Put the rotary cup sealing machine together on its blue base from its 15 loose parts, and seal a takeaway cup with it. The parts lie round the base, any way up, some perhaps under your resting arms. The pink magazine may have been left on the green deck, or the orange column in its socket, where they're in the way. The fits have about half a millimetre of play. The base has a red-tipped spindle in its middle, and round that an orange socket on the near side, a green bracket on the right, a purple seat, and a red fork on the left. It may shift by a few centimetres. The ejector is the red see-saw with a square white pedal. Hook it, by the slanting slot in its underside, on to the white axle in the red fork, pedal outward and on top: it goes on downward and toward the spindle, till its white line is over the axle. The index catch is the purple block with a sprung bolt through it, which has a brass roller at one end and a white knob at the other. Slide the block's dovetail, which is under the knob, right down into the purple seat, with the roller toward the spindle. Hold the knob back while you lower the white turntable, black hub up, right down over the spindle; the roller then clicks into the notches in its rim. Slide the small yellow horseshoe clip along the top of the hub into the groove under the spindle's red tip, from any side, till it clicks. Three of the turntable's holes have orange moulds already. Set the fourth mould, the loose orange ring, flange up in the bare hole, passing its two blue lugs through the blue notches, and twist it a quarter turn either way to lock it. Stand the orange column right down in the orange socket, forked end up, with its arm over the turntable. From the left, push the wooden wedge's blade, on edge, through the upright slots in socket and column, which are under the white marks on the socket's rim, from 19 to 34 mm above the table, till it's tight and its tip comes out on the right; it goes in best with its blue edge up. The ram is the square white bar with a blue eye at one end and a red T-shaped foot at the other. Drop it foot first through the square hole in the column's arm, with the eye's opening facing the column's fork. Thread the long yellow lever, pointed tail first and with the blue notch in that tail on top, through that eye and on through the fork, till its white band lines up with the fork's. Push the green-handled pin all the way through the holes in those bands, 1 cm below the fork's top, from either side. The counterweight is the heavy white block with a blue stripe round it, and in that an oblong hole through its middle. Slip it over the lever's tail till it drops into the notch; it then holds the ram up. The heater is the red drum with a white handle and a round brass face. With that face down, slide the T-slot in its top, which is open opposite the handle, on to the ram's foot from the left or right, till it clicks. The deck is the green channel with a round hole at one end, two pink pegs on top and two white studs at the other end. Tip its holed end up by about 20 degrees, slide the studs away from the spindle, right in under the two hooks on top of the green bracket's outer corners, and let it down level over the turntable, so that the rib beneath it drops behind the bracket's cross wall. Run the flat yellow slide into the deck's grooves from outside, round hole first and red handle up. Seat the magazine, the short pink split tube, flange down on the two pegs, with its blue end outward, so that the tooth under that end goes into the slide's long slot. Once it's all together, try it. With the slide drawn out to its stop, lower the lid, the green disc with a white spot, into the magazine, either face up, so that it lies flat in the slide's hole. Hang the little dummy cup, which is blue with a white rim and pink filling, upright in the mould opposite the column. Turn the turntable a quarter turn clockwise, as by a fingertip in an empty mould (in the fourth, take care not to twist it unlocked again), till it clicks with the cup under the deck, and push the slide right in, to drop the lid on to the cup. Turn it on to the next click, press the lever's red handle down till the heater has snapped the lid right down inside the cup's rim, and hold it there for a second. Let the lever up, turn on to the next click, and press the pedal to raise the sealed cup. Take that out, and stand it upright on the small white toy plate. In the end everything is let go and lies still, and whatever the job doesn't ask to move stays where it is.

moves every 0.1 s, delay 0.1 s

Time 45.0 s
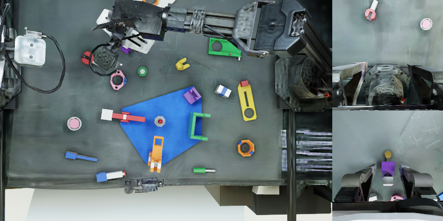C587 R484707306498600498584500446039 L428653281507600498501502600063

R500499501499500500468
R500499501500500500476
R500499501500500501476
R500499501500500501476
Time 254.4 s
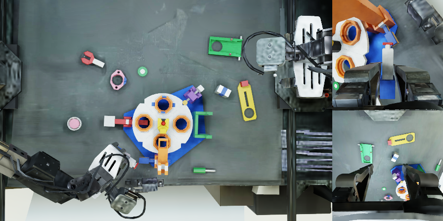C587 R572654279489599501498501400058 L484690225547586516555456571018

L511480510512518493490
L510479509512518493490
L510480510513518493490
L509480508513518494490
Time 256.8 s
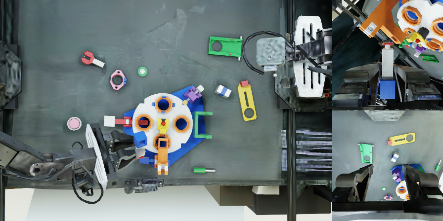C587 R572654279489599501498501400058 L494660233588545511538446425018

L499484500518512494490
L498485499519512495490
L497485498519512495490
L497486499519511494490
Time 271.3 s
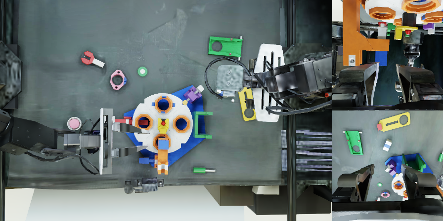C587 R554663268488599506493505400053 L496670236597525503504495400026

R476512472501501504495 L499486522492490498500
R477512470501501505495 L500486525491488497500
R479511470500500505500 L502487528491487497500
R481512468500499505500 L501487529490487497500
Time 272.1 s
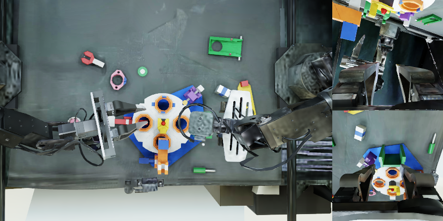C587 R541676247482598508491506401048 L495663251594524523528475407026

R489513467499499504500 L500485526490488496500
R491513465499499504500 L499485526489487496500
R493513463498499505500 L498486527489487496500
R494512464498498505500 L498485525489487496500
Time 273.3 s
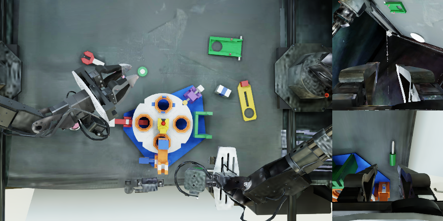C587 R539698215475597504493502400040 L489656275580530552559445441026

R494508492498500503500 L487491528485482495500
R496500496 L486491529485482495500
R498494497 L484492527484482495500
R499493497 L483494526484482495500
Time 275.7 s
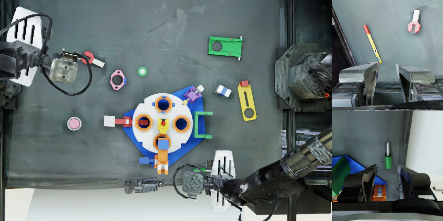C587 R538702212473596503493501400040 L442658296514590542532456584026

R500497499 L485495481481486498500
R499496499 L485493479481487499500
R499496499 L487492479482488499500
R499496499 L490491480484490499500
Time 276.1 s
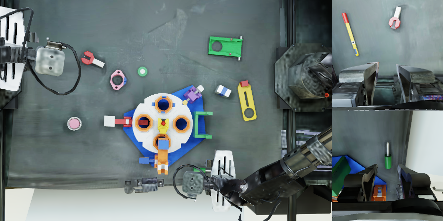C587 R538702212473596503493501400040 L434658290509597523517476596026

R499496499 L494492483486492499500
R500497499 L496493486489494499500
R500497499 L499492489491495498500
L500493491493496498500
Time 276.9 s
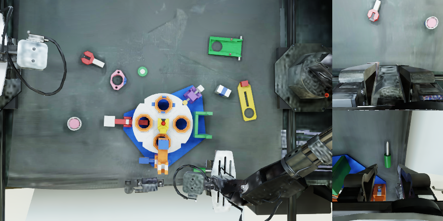C587 R538701212473596502493500400040 L428655281507600502504498600026

L503494496496498499500
L505496498
L506496500
L506497500
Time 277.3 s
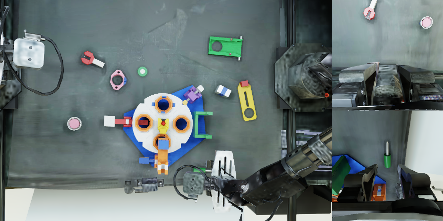C587 R538701212473596502493500400040 L427655280507600498503502600026

L506497500
L506497500
L506497500
L506497500
L505498500
L504499500
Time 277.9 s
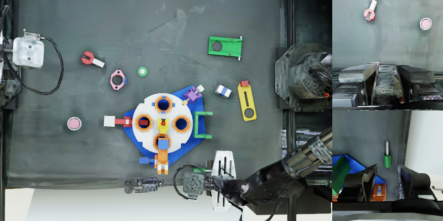C587 R538701212473596502493500400040 L428654280508600498502502600026

L503500500
hold
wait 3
R498507500
R496513500
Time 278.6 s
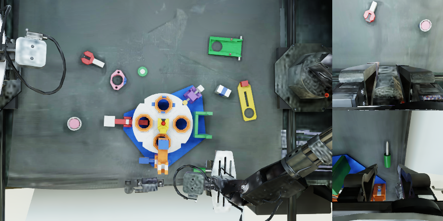C587 R537701212472596502493500400040 L428654280508600498502502600026

R496513501
R497516503
R497517504
R497518505
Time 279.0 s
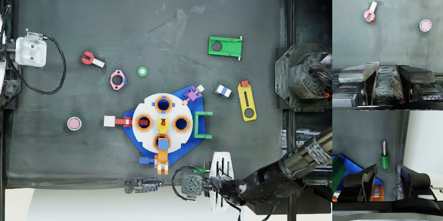C587 R536703211471596500494499400040 L428654280508600498502502600026

R498514506
R498513507
R498514507
R498515507
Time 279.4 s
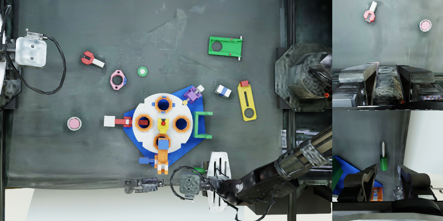C587 R535706210471596500495498400040 L429654280508600498502502600026

R498515507
R499515507
R500512507
R500509507
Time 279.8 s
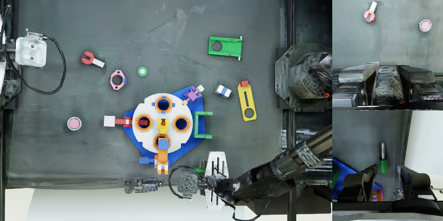C587 R535709210471596500494498400040 L429654280508600498502502600026

R501508507
R501508508
R501507507
R501507507
R501507508
R501507507
R501507508
R501507508
R501507508
R501507508
R501507508
R501507506
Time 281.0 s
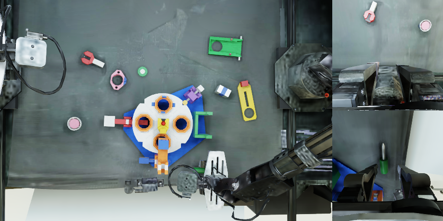C587 R534709211471596501494499400040 L429654280508600498502502600026

R501504504
R500502501
R501502501
hold
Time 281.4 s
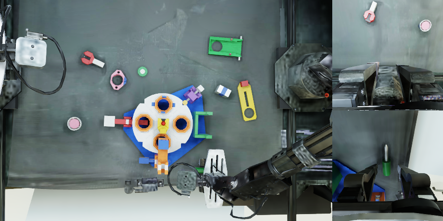C587 R535710212472596502493500400040 L429654280508600498502502600026

R500501500500500499460
R500501500500500499460
R500501501500500500474
R500500501500499500485
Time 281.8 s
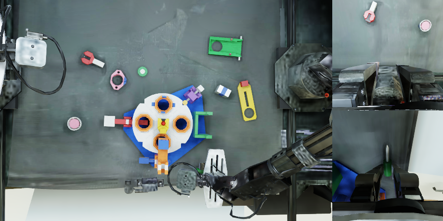C587 R535711212473596502493500400016 L429654280508600498502502600026

R500500500500499500485
R500500500500499500485
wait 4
R500484500
R499467500
R496448498
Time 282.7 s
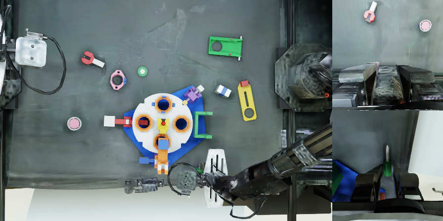C587 R535709212474596502494501400016 L429654280508600498502502600026

R493437494499501502490
R493432495498502502490
R496430496
R492434501497501502490
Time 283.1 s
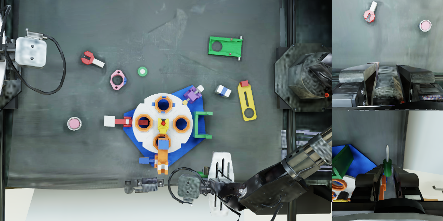C587 R534691212474596503493501400016 L429654280508600498502502600026

R487439507497502503490
R478451514496503505490
R472462519495504506490
R471471519495505506490
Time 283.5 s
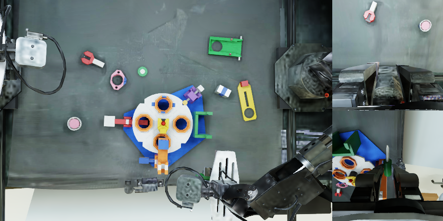C587 R530674216472596501491499400016 L429654280508600498502502600026

R470474520495505506490
R469475520495504507490
R468474523495504508490
R478480515496503506490
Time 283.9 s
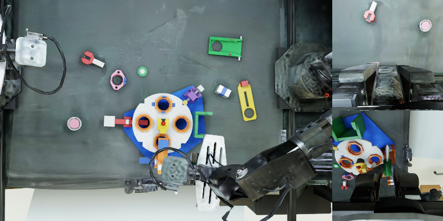C587 R521668224467594499486494401016 L429654280508600498502502600026

R478479515496503506490
R476478518496503507490
R471474525496505509490
R479478518497504507490
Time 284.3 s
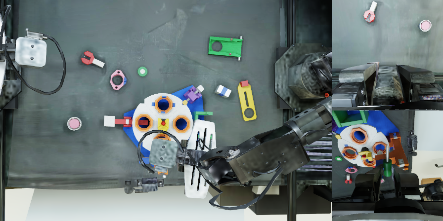C587 R513664231462593498482491402016 L429654280508600498502502600026

R481478518497503507490
R479476521497503508490
R475474528497504509490
R473476534498505508490
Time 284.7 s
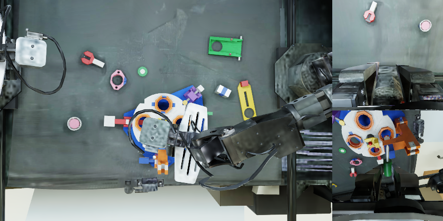C587 R507660240457590498478488403016 L429654280508600498502502600026

R475480534499505507490
R478484530499505506490
R480495529500504504490
R480505529500504502490
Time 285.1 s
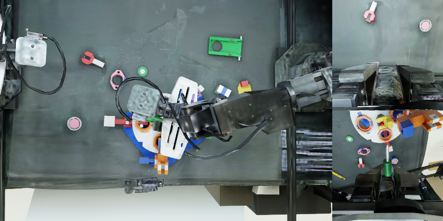C587 R500656253452587501472486405016 L429654280508600498502502600026

R481510528501504500490
R483515529501504499490
R484519527501504498490
R485521528501504497490
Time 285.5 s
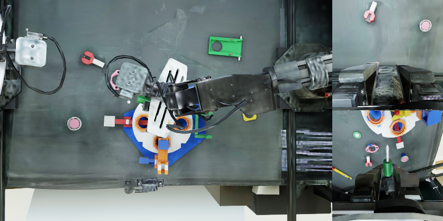C587 R495662262454588504468488406016 L429654280508600498502502600026

R489513518
R490512519501502499490
R489515522501502499490
R488521529501503498490
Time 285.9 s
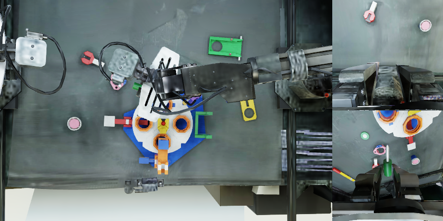C587 R493669270458590507464491407016 L429654280508600498502502600026

R492513521500503499490
R493514521500503499490
R494518522500502498490
R494523529501503496490
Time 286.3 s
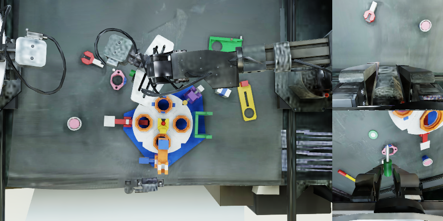C587 R491676279461592510461493408016 L429654280508600498502502600026

R496516522500503498490
R497515522500503498490
R497517523500503498490
R498524530501504496490
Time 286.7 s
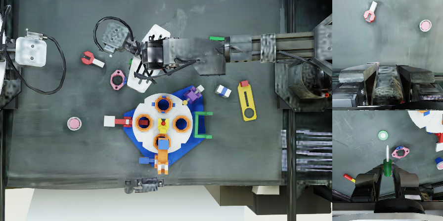C587 R490684288466593512457496410016 L429654280508600498502502600026

R498516521500503498490
R500516521500502498490
R500517524500502498490
R502524530500504497490
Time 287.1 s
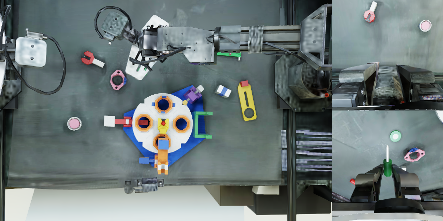C587 R491691297470595513454498411016 L429654280508600498502502600026

R504525530500504497490
R504523525499503497490
R503519519499502498490
R502515514500502498490
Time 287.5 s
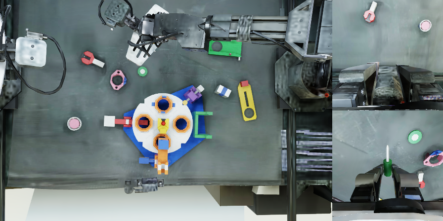C587 R493700307475596514450500413016 L429654280508600498502502600026

R501510510
R500509505
R499508503
R499508503
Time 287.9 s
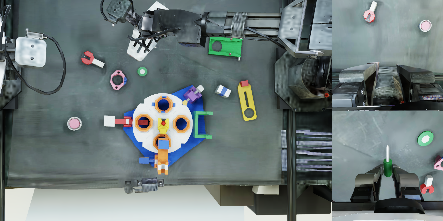C587 R493703309476596514449500414016 L429654280508600498502502600026

R500508503
R500507503500501500490
R500508503
R500507503
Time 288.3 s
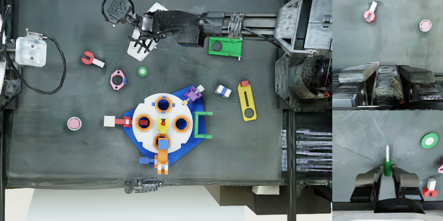C587 R493707310476596514449500414016 L429654280508600498502502600026

R499504502
hold
hold
hold
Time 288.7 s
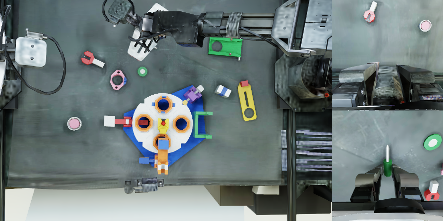C587 R494708310477596514449500414016 L429654280508600498502502600026

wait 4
R499502500
R499505501
R500506500
R501507500
R502509500
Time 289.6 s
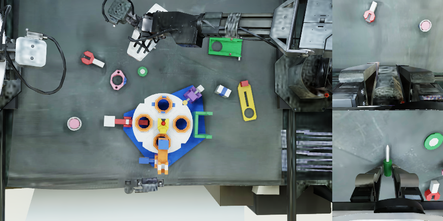C587 R493709310476596514449500414016 L429654280508600498502502600026

R502509500
R502506500
R502505500
R503505500
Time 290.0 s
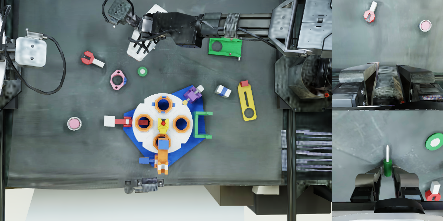C587 R492710310475596515449500414016 L429654280508600498502502600026

R503504499
R503505499
R503505499
R503505500
R503505500
R503505499
R503505499
R503504499
R503504500
R503504499
R503504499
R503505500
R503505499
R503505500
R503504499
R503504499499500498523
R503504499499500498523
R503504500499500499518
R502501501
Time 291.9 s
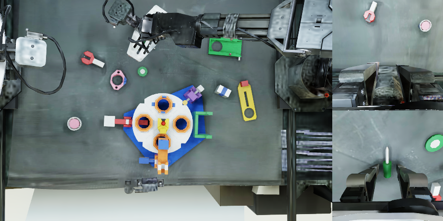C587 R493711310476596514448499415037 L429654280508600498502502600026

R502502501
R502502501
R503502502
R502502501
R502502501
R502502501
R502501501
R503502502
R502502501
R502502501
R502501501
R502502501
R502502501
R502502501
R502502501
R502502501
R502502501
R505487500
R507472499501500500500
R503467506503500503500
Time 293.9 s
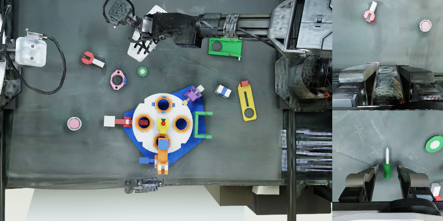C587 R494711310477596514448500415037 L429654280508600498502502600026

R495464513505500508500
R488476525508499511500
R484486535510499513500
R485491532508500512500
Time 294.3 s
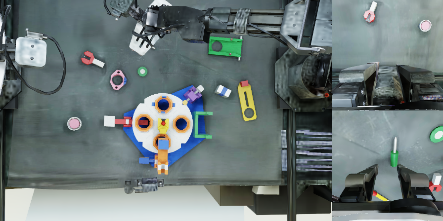C587 R492703317469593521449502414037 L429654280508600498502502600026

R484493532508499512500
R482497533509497513500
R483499532509497512500
R484500534509496513500
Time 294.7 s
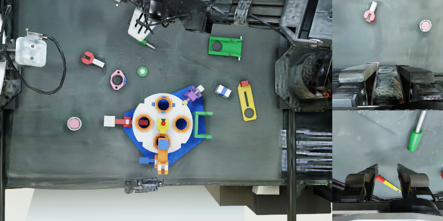C587 R487703329456585529450504413037 L429654280508600498502502600026

R483499536510495515500
R486498527508496512500
R487497525508494513500
R485497525508491514500
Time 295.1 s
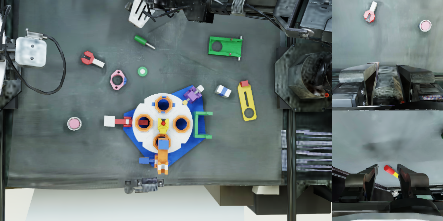C587 R484704339444575534454506411037 L429654280508600498502502600026

R486498526508489517500
R489497525508488517500
R492496518507486517500
R493496511505485516500
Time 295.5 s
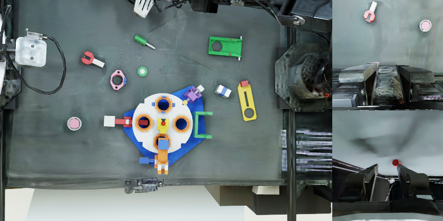C587 R480705348427560532464506407037 L429654280508600498502502600026

R497498503503484516500
R500498499502483516500
R504497494500483515500
R507497490498483515500
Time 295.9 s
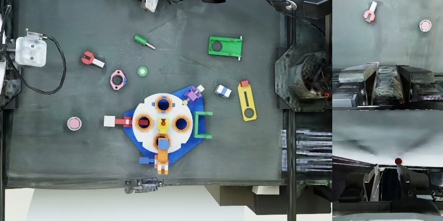C587 R480705350412544518482505402037 L429654280508600498502502600026

R508497487497484513500
R507497486497486512500
R504498489497490508500
R498498493498494504500
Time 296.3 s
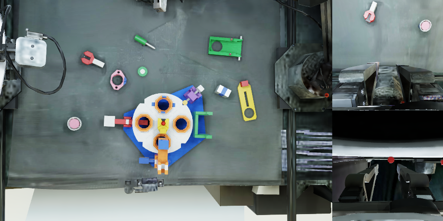C587 R483705346405531501499501400037 L429654280508600498502502600026

R493498495499497502500
R488496498
R487494498500499503500
R486495497499499503500
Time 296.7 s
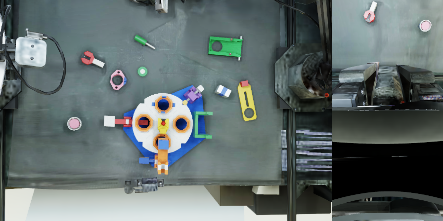C587 R482707346405530498502500400037 L429654280508600498502502600026

R487494496499499503500
R489492496
R492491496
R492490497
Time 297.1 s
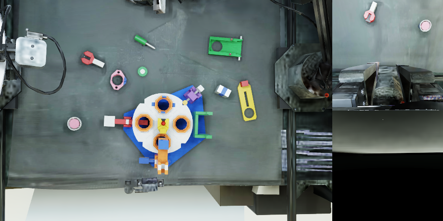C587 R481708345404529497503499400037 L429654280508600498502502600026

R492490497
R492490497
R493491498
R493491497
R494492498
R495493498
